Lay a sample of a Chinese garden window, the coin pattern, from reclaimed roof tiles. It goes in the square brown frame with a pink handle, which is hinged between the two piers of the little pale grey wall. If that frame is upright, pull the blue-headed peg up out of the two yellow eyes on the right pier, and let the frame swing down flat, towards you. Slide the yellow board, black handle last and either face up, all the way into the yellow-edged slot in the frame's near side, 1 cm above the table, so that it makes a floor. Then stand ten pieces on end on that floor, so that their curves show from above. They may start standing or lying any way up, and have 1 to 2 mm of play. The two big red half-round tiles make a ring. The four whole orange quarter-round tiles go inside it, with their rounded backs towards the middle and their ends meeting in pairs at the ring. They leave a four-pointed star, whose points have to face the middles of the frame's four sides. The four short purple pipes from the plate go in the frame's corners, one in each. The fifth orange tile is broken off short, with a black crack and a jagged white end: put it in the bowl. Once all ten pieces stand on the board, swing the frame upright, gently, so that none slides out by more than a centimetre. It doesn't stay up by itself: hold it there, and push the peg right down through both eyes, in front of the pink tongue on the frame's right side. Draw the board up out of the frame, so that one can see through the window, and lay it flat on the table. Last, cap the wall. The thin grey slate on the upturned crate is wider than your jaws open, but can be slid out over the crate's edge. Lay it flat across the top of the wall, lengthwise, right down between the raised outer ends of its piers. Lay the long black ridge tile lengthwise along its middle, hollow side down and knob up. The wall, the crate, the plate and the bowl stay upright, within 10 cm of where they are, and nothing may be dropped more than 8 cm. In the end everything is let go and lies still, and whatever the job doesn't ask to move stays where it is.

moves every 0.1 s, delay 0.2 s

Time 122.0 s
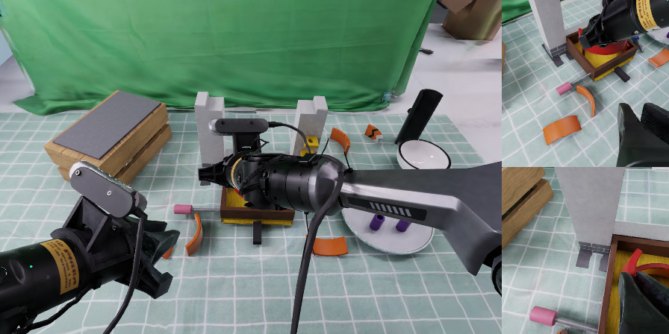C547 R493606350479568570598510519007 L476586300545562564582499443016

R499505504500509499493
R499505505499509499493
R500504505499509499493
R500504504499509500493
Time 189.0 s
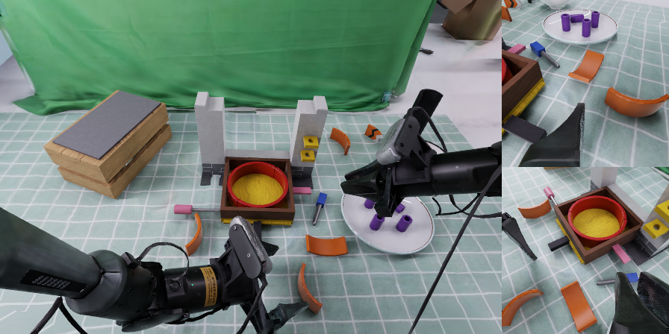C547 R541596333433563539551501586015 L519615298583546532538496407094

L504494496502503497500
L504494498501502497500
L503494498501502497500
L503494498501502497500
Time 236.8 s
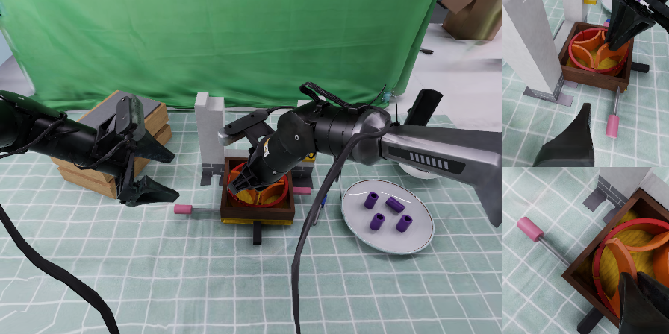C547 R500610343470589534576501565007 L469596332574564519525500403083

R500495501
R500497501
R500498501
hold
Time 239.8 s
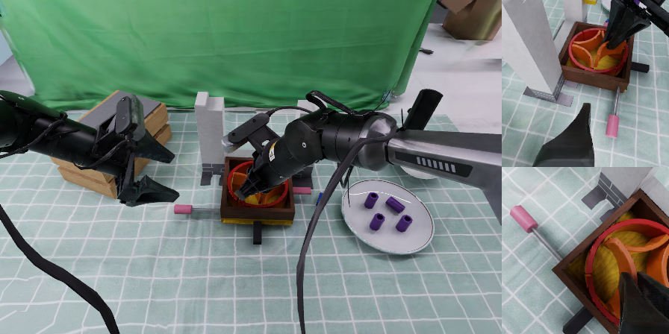C547 R502611344469588537570495571007 L469596332574564519525500403083

R497515497494506495494
R497515498495506495494
R498514498495506495494
R498514498495506495494
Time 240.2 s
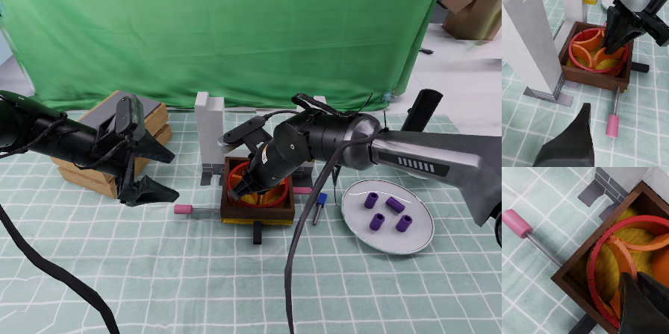C547 R501614345474590535575496566007 L469596332574564519525500403083

R499512497496504496494
R500509497497502497494
R500507497498500497494
R500506497
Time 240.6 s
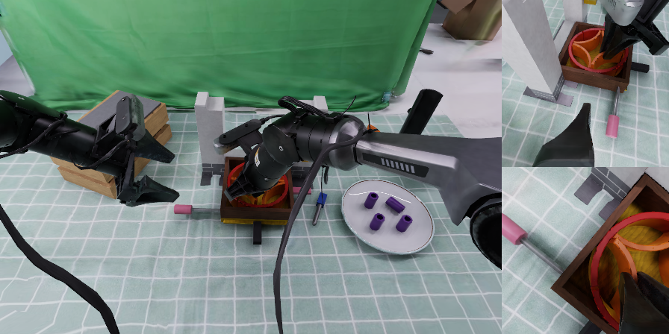C547 R501617345478592533579497562007 L469596332574564519525500403083

R500507497
R500507497
R500506498
R500503499
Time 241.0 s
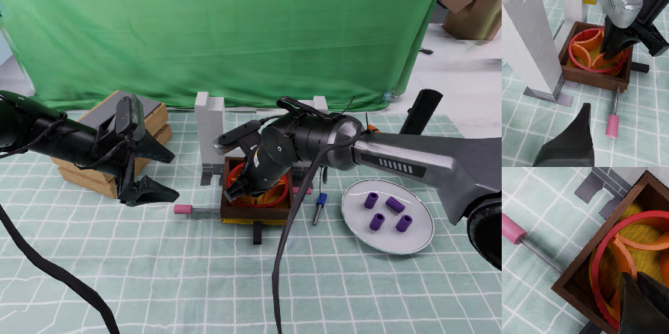C547 R500617345479592533579496562007 L469596332574564519525500403083

hold
hold
hold
hold
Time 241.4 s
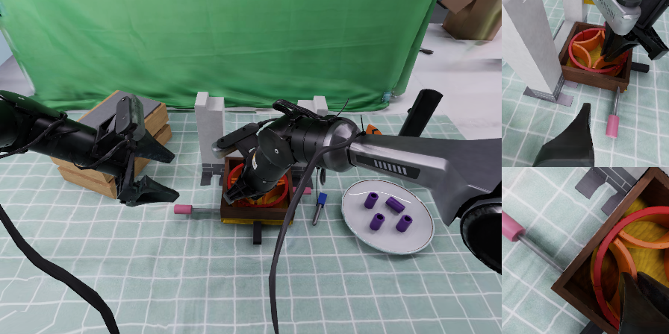C547 R501618344480593532578495562007 L469596332575564519525500403083

R500500500500500500514
R500500500500500500508
hold
hold
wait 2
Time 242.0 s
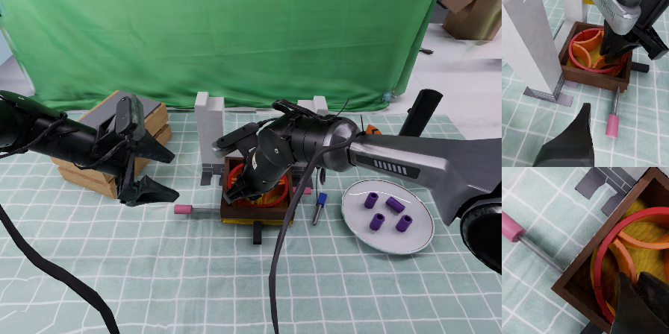C547 R500618344480593532578495562014 L469596332575564519525500403083

hold
R502490497
R503479495
R512467494499502500500
R519458494499503500500
R537457494498506499514
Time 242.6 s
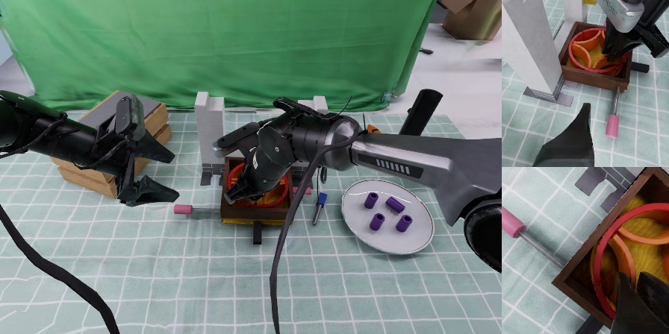C547 R501616343482593531578495562014 L469596332575564519525500403083

R554459495496510498514
R567464491494513498518
R572470486492514498512
R574483481490515498516
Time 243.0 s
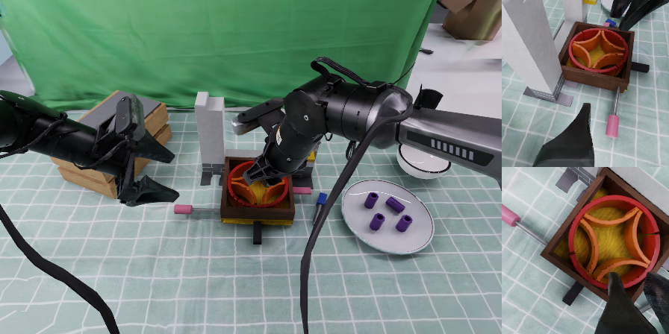C547 R513603342486594530583495556031 L469596332575564519525500403083

R575493479489516498511
R573512479488517499505
R570524479488517499500
R560533481489515500500
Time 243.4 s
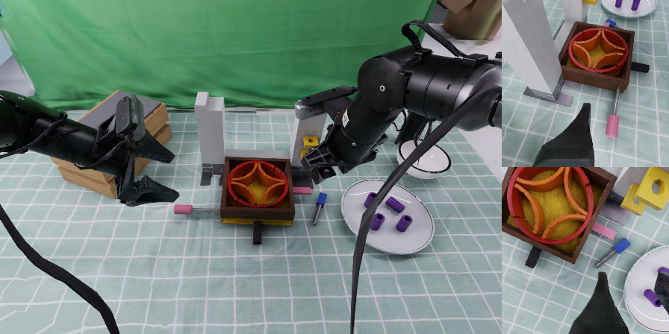C547 R538597338494597523592496540049 L469596332575564519525500403083

R550535483492514501500
R535527488495511502500
R525520491497508502500
R512509495500504502500
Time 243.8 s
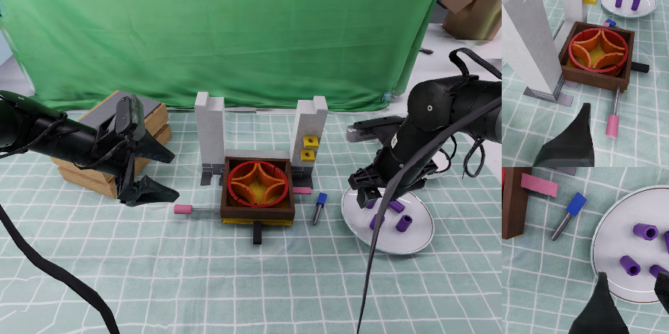C547 R559608332500599510597498523049 L469596332575564519525500403083

R505504497
hold
hold
hold
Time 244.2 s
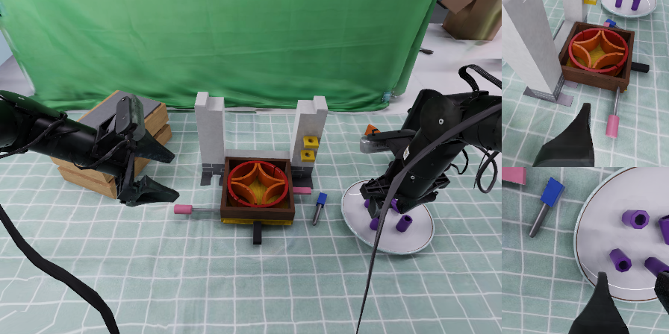C547 R564612330500600508598498518049 L469596332575564519525500403083

hold
hold
hold
hold
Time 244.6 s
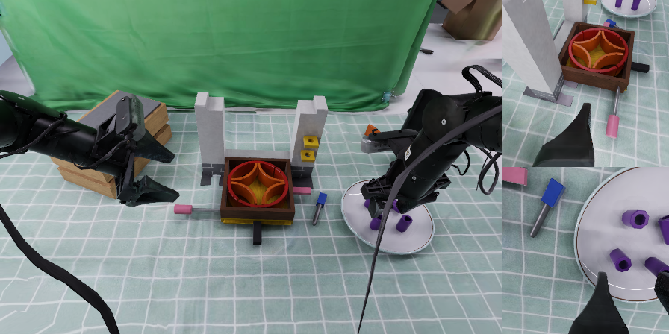C547 R564612330499600509598499518049 L469596332575564519525500403083

hold
hold
R500508501
R501514502
R501517503
